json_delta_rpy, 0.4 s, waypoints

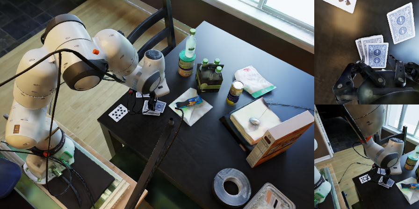R 467 -183 34, -1 -2 -100, 95 31 -1, 70. Camera -122 -636 1171, 44 33 -84, 60 -80 0

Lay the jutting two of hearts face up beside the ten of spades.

{"arm": {"position": {"x": 4.3, "y": 2.4, "z": -16.0}, "rotation": {"roll": 1.0, "pitch": -0.3, "yaw": 1.0}, "grip": 0.79}}
